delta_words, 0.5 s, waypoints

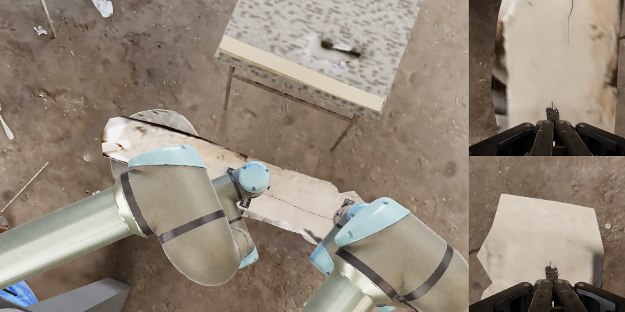R 303 1503 36, 0 100 0, -35 0 -94, 0. L 47 1502 133, 0 100 0, 34 0 94, 1. Camera 1922, 0 99 15, 100 0 0

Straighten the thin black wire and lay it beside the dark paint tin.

R right 10 down 4 near 6 tipaway 0 close 1 L right 10 down 2 near 5 tipaway 0 close 1
